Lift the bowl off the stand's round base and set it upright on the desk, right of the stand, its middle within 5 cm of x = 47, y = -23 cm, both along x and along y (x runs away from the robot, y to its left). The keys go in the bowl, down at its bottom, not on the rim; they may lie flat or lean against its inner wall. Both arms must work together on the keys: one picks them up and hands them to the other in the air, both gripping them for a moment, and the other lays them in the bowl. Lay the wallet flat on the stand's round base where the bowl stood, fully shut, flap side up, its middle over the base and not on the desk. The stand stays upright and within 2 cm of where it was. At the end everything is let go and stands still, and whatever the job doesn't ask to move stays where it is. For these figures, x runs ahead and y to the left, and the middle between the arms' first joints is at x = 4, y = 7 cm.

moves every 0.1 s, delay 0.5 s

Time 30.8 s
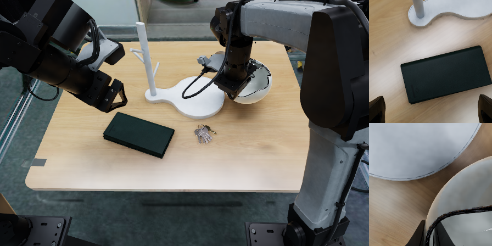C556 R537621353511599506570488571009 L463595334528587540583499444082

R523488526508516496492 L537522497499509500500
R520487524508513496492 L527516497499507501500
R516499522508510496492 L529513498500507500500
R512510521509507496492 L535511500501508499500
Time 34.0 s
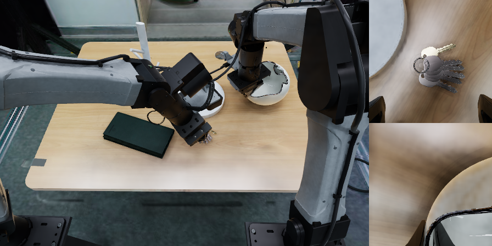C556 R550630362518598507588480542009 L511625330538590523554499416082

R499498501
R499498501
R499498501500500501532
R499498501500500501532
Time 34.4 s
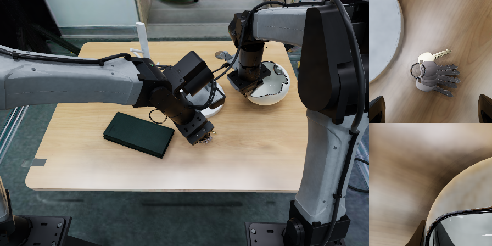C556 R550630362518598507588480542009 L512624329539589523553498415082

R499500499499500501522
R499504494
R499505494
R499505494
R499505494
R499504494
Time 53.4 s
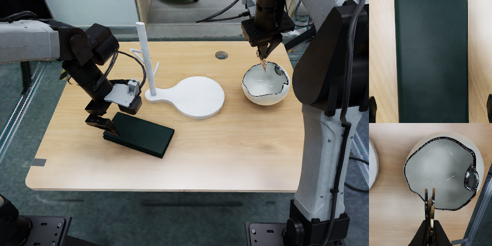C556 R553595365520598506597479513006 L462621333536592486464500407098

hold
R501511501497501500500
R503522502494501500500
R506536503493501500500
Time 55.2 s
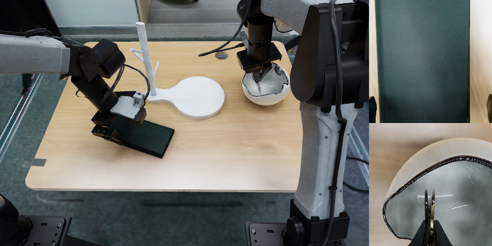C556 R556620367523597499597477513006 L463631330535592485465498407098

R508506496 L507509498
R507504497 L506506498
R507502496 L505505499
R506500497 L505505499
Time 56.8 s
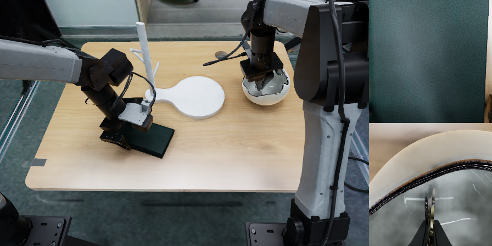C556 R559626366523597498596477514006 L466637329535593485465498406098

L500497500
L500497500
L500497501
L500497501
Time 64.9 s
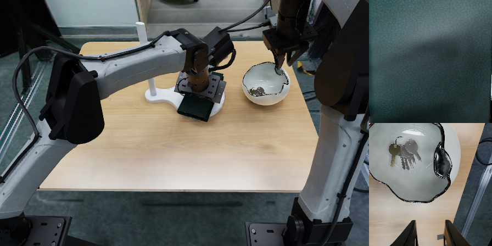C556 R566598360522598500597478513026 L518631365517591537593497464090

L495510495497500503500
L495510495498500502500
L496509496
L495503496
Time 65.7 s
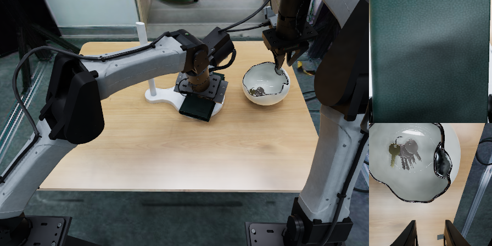C556 R566598360522598500597478513026 L517633364516592536593498464097

L496468490
L495448484
L494428480502500497500
L498434487504500496500
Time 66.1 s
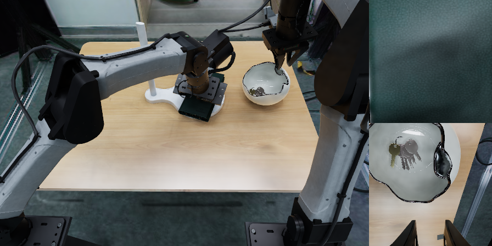C556 R566598360522598500597478513026 L517633364515592535593498464098

L508447496506501493500
L510464500506501493500
L506474499505501495500
L506475499504501496500
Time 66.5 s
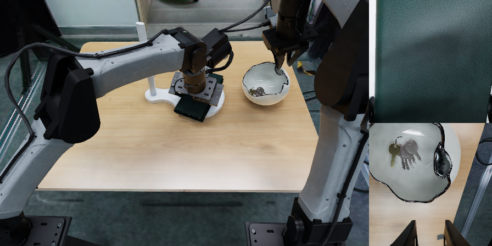C556 R566598360522598500597478513026 L511628359508595530594502465098

L505476498504501496500
L505478499504501496500
L504481500504500497500
L502490501
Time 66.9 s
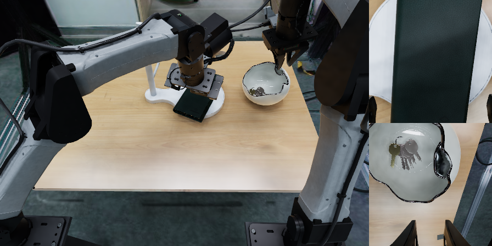C556 R566598360522598500597478513026 L511621358511594532594501465098

hold
L500504502
L500504502
L500504501
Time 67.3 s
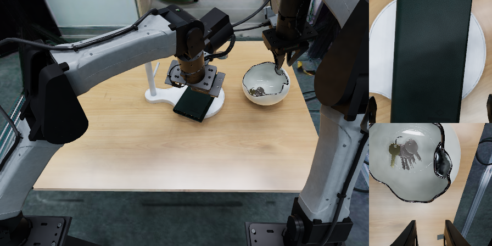C556 R566598360522598500597478513026 L513614357515593534593498465098

L501504501
L500504501
L500504501
L501504500
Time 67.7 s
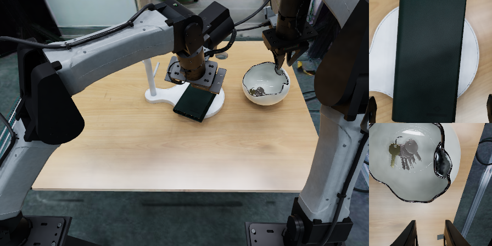C556 R566598360522598500597478513026 L513613357515592535594498465098

L500504500
L500504500
L500504500
L500504500
L500504500
L500504500
L499505499
L499504499
L499503499
L499502500
L499502500
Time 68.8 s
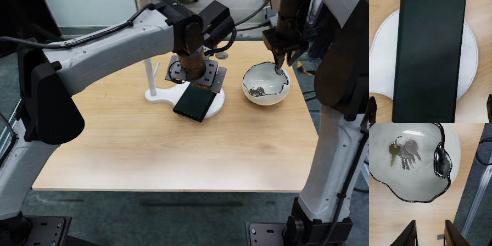C556 R566598360522598500597478513026 L513613358515592536594498465098

L499502500
hold
hold
hold
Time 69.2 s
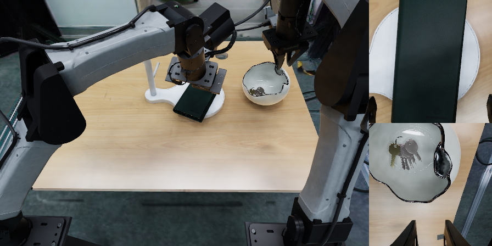C556 R566598360522598500597478513026 L513614358515592536594499465098

done
